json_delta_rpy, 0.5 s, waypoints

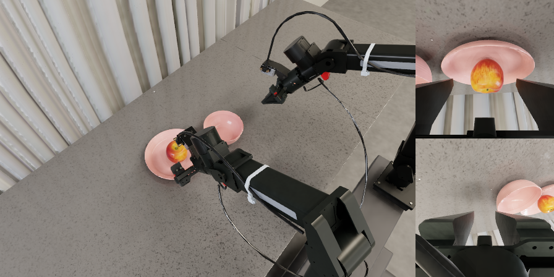R 434 -119 117, 48 35 -80, -26 93 25, 34. L 453 192 80, 67 -8 -73, 12 99 0, 84. Camera 105 472 792, 42 -42 -81, -71 -71 0

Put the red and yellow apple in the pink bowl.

{"right": {"position": {"x": -11.4, "y": -11.7, "z": 5.1}, "rotation": {"roll": -0.1, "pitch": 0.4, "yaw": 0.2}, "grip": 0.42}, "left": {"position": {"x": 0.8, "y": -0.7, "z": -2.1}, "rotation": {"roll": 0.1, "pitch": 0.2, "yaw": -0.2}}}
